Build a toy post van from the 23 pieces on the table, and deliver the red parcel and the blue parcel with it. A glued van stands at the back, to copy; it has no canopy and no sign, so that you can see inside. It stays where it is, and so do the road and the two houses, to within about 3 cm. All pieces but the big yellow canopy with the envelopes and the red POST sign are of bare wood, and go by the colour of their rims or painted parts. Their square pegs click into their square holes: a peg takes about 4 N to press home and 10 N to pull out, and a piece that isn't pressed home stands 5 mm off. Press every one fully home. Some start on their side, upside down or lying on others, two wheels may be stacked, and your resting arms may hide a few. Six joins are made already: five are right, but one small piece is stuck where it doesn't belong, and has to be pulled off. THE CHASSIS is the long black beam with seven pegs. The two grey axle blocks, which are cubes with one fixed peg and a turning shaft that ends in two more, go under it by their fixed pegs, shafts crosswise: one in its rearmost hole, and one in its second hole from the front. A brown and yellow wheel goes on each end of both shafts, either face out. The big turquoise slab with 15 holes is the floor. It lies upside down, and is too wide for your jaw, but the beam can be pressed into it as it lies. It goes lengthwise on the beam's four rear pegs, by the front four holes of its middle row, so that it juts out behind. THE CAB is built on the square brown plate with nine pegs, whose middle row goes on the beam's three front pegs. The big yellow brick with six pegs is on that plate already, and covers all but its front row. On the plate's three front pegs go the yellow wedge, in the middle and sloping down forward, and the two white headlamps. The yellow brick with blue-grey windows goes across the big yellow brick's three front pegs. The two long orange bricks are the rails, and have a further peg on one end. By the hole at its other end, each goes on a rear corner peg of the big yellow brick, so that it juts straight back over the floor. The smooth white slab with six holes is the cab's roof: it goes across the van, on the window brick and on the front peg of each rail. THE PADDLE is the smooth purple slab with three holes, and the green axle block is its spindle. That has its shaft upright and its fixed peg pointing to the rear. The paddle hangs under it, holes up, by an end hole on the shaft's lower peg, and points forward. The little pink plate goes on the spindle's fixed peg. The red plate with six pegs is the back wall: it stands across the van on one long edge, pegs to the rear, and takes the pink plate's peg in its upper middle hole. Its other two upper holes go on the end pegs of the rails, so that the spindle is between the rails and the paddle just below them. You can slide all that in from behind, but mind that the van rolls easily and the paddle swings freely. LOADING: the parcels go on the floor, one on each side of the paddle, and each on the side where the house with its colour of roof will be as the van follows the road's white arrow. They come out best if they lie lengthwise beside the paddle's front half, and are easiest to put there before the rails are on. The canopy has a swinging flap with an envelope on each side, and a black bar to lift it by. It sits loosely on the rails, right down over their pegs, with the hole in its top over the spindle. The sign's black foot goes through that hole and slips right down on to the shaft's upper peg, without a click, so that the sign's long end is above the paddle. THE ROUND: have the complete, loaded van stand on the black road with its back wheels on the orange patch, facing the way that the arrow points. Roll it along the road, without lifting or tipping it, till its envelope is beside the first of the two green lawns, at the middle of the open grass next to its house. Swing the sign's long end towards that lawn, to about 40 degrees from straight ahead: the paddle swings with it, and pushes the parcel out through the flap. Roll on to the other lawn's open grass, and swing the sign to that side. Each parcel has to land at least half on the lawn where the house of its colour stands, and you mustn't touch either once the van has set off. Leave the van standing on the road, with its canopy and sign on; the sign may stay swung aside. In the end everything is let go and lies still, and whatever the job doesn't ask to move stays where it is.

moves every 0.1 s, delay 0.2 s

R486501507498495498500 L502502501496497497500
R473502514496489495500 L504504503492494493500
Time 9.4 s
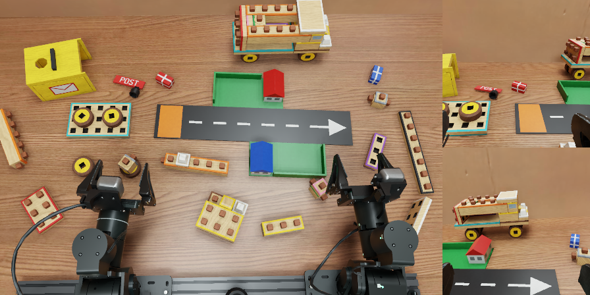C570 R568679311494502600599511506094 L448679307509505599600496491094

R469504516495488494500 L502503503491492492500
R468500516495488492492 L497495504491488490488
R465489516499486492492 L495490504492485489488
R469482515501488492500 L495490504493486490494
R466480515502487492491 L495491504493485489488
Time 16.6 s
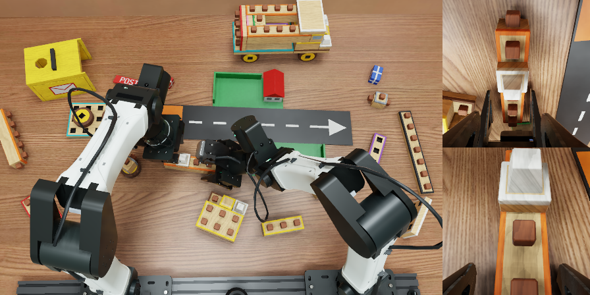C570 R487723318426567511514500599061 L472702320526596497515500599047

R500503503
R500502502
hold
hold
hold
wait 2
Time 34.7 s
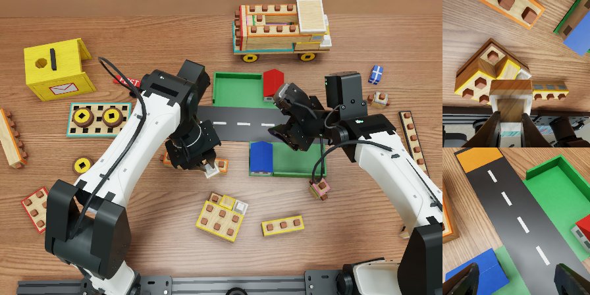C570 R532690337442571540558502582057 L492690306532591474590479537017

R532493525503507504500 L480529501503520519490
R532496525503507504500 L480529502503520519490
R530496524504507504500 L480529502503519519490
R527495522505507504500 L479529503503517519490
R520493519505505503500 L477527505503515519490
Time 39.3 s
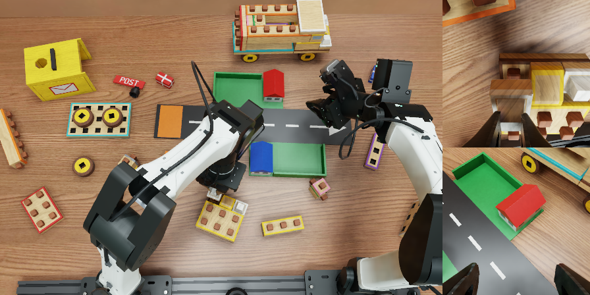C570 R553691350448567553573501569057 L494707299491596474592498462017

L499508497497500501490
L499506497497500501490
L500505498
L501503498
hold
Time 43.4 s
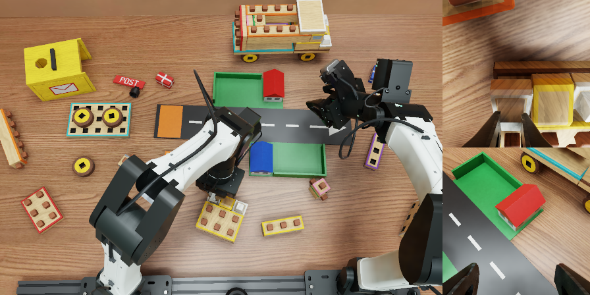C570 R553691350449567553573501569057 L494714297490595470592497462017

L497517500498500504490
L497514500499500504490
L497514500499500504490
L497510499498499503490
L498506498
L499503498498499501490
L500499498
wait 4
L501500500499499500514
L501500500499499500507
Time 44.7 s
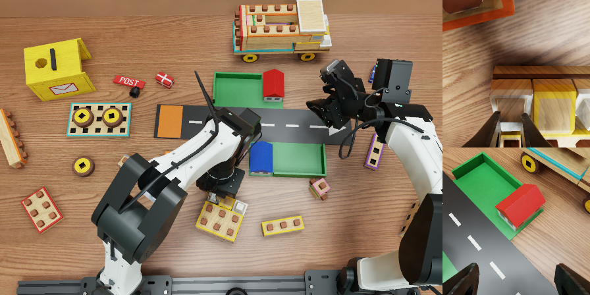C570 R553691350449567553573501569057 L494715297490595470592497462017

hold
L502499502
L501499503
L501499503
L501499502
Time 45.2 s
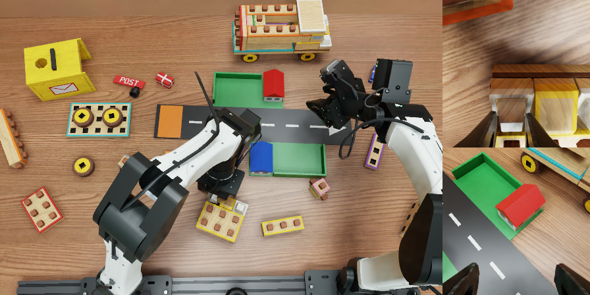C570 R553691350449567553573501569057 L494715296490594468593497463023

L501497503
L502496504
L502494505
L501493505
L500491505
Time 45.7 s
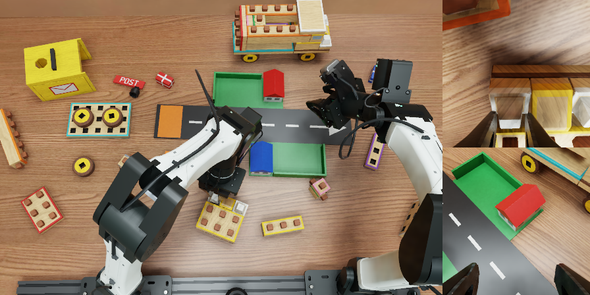C570 R553691350449567553573501569057 L495714297491594468593497463023

L500489505
L501486507
L501483508
L503485506503504499500
L504488504504509498500
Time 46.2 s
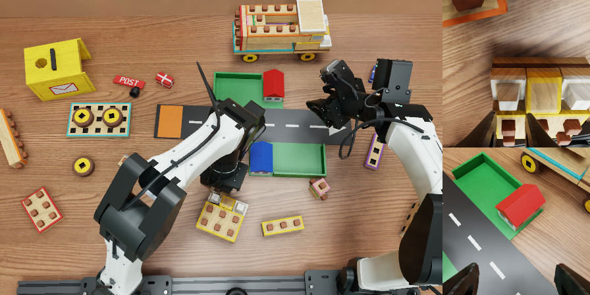C570 R553691350449567553573501569057 L496707299490594468593497463023

L510488500505515497500
L517484498507522496500
L525484494508526494500
L527485491509527494500
L530488488509527493509
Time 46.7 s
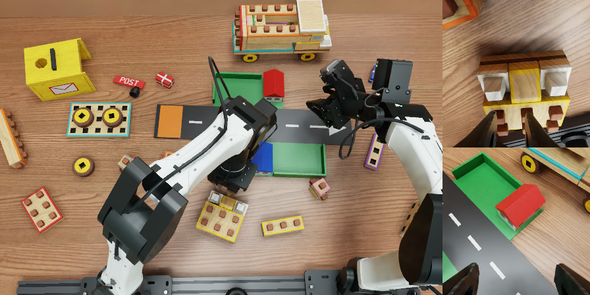C570 R553691350449567553573501569057 L502704297490596473585494448023

L534489487510526492509
L536492487510526492514
L537494487510525492510
L525495493508519494505
L524500493508519494510
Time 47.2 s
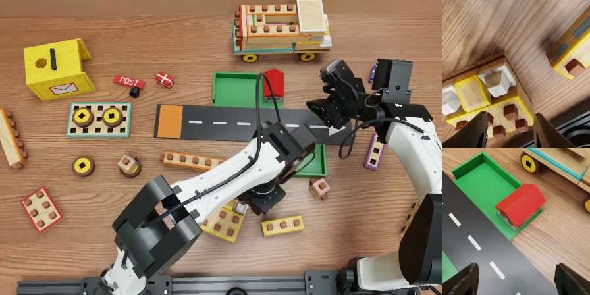C570 R553691350449567553573501569057 L516703288490598482563493423041

L526505493508519494510
L521505494507516496505
L517508493506517497510
L515512497506516497510
L514513497506516498505
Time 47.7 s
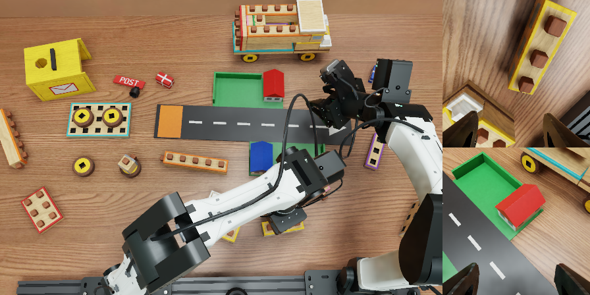C570 R553691350449567553573501569057 L526704283495599490545493411056

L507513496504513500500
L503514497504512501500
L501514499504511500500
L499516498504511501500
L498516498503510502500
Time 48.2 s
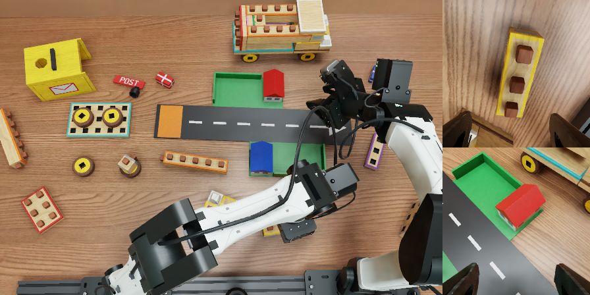C570 R553691350449567553573501569057 L533707281500600495532495405060

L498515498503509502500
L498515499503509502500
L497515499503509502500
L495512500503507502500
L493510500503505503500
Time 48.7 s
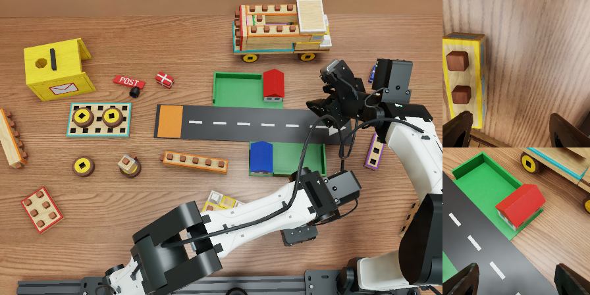C570 R553691350449567553573501569057 L535710280502600497523496403060

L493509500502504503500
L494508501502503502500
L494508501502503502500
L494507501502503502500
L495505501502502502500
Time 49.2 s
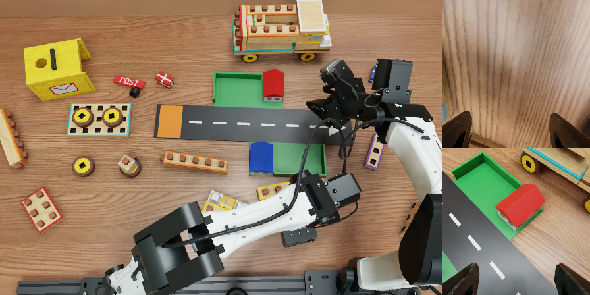C570 R553691350449567553573501569057 L534711280502600497520497402060

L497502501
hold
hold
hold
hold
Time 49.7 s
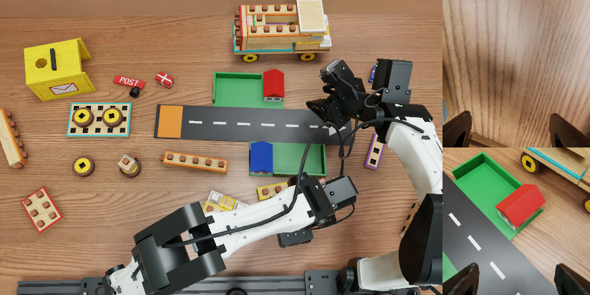C570 R553691350449567553573501569057 L533713280499600499518499402060

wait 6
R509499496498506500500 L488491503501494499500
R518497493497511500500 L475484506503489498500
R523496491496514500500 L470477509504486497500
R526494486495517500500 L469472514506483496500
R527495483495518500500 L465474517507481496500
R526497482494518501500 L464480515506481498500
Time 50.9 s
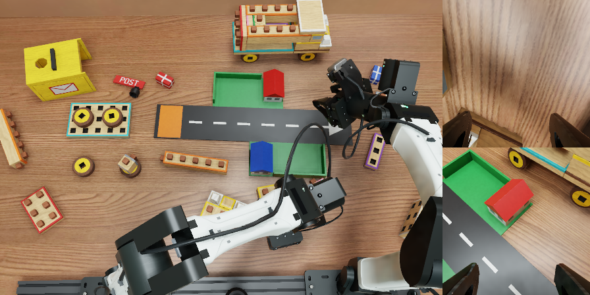C570 R558689350455569557579501561057 L525708280500600501526501404060

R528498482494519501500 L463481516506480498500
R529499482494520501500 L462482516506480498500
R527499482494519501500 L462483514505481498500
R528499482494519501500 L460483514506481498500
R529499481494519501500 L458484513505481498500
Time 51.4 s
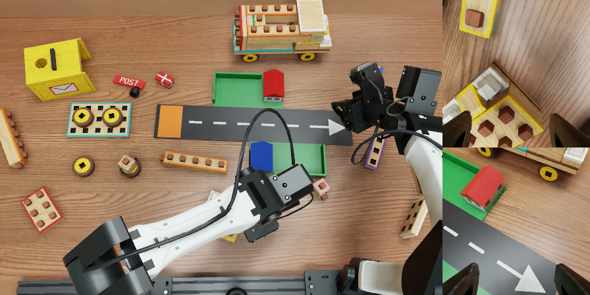C570 R569687346468572562590504543057 L510701285503600509547506412060

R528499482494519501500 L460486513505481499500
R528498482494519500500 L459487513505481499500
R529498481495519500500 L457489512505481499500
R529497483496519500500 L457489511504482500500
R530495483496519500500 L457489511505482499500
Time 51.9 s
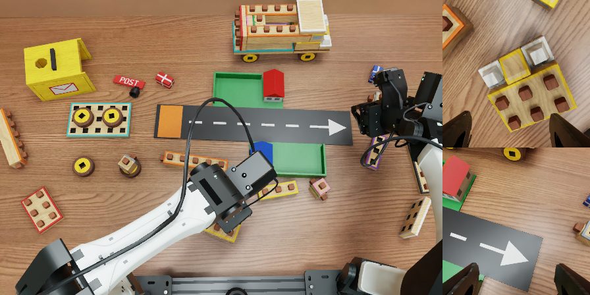C570 R580686341481576562597506522057 L495696290504599516566510426060

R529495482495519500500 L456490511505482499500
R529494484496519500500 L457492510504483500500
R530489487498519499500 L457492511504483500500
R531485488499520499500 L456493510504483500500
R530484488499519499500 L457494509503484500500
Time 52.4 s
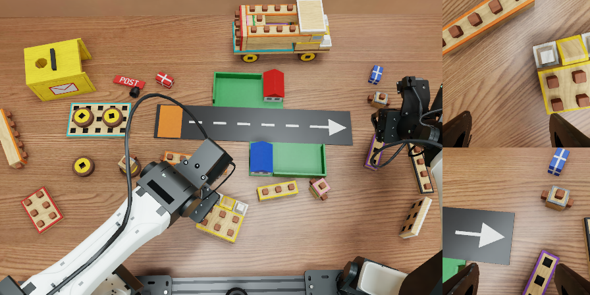C570 R591687334494581558600507500057 L479692295503597524582512443060

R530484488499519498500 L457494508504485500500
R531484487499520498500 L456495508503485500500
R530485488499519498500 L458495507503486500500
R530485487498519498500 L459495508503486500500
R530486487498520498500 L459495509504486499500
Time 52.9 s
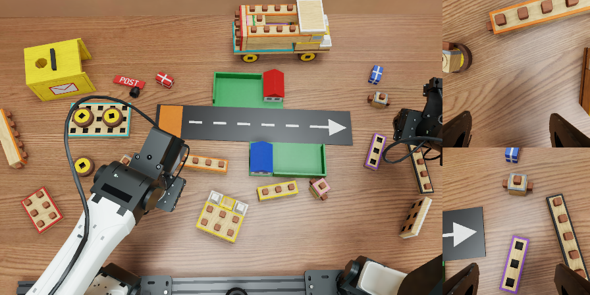C570 R603685330507584554598505479057 L461689300498596530593513466060

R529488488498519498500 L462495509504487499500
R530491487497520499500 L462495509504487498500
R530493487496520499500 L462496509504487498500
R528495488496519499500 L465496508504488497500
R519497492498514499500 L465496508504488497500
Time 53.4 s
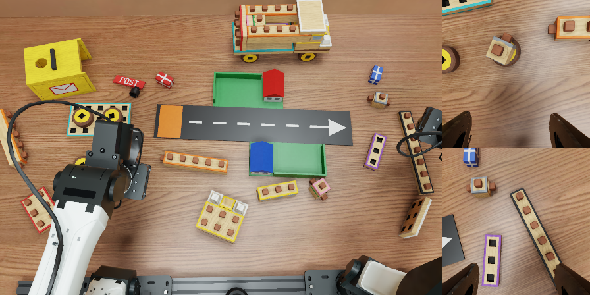C570 R613680326519586548591503459057 L443687304490593534598514489060

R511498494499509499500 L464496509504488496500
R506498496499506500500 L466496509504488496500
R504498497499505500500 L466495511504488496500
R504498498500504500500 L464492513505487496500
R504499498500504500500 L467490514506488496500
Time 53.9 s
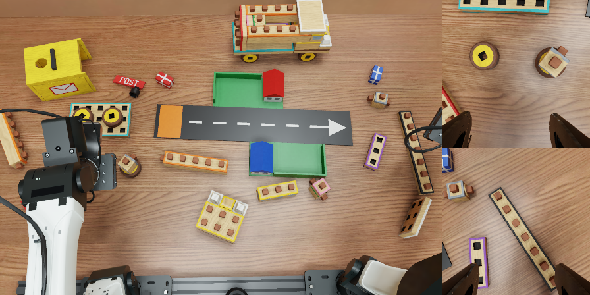C570 R617680324524586544587502450057 L426687307485592536599512513060

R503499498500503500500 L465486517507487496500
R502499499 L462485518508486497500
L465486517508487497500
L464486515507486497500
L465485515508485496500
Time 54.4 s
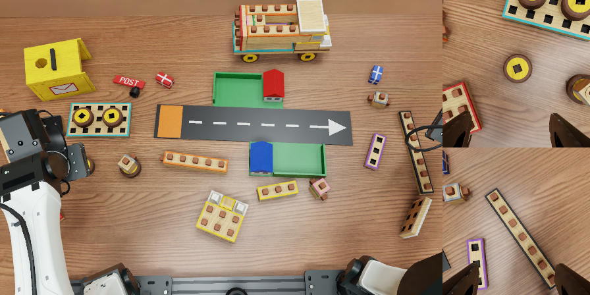C570 R617680324525586544585501448057 L412686311480590538595509530060

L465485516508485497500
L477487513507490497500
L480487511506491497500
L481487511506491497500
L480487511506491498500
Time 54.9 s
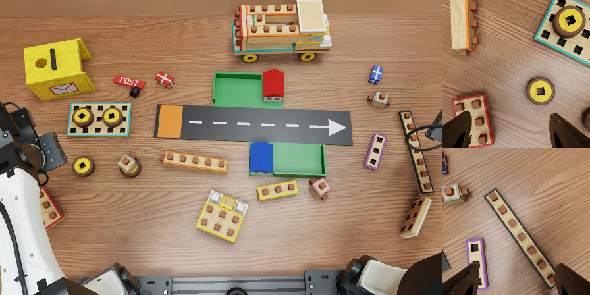C570 R618680324525586543585501447057 L402684314476589538589505544060

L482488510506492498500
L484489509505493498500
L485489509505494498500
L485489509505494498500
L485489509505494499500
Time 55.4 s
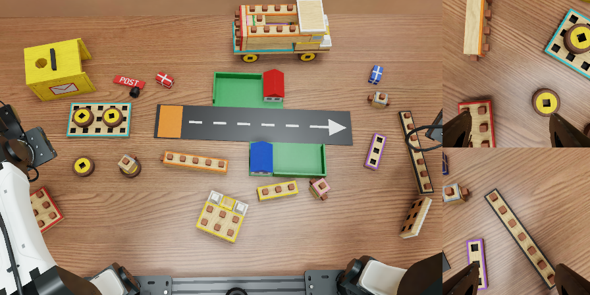C570 R618680324525586543585501447057 L397683315474589538585503552060

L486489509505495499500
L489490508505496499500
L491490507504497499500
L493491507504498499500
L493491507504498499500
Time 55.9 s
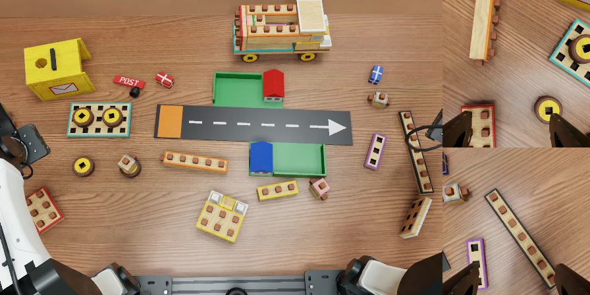C570 R618680324525586543585501447057 L394682316473588539583502555060

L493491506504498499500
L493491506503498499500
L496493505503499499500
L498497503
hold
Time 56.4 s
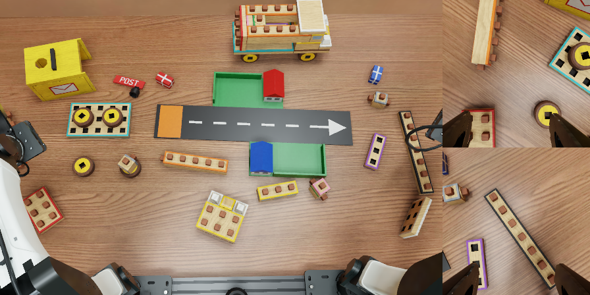C570 R618680324525586543585501447057 L392680318472587541582500557060

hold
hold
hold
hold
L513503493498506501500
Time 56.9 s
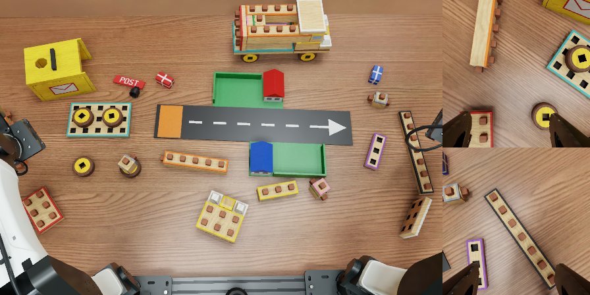C570 R618680324525586543585501447057 L392680318473587541582499557060

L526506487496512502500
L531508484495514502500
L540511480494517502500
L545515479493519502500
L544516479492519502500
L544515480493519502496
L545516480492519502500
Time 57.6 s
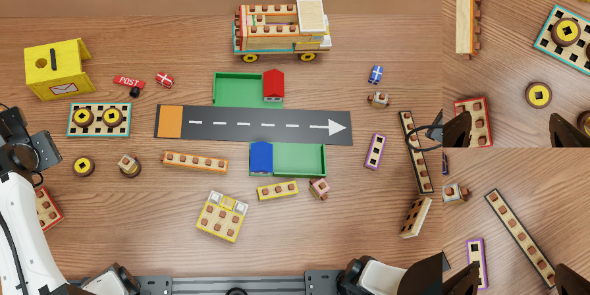C570 R618680324525586543585501447057 L405681312478588542591503541060

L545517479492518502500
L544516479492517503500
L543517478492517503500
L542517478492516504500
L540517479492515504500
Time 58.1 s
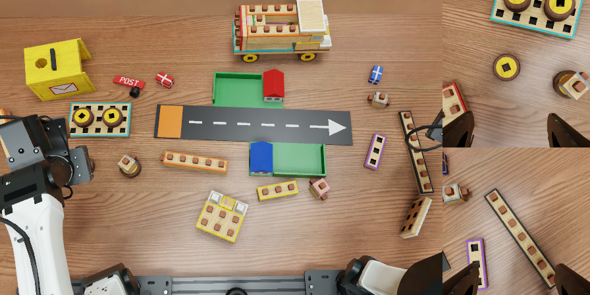C570 R618680324525586543585501447057 L423684308487590542598506518057

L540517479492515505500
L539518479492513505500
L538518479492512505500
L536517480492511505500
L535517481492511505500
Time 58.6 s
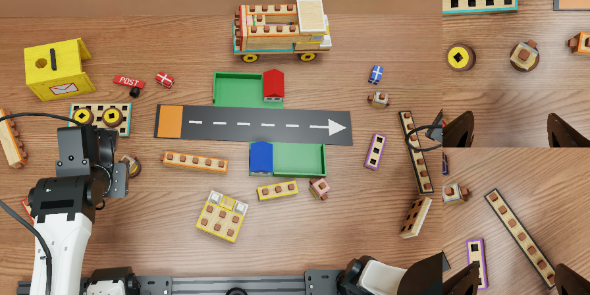C570 R618680324525586543585501447057 L442687303495592539599509492057

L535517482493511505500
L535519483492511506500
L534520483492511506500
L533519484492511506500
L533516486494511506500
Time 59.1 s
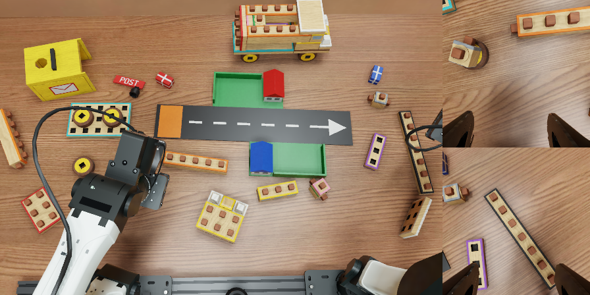C570 R618680324525586543585501447057 L461690299501594533595510470057

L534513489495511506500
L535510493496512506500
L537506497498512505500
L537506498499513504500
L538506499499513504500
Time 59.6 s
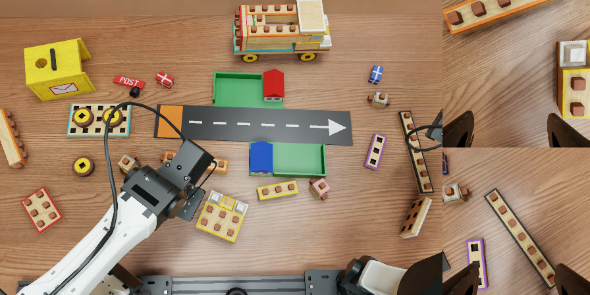C570 R618680324525586543585501447057 L478696294501597523586510451057

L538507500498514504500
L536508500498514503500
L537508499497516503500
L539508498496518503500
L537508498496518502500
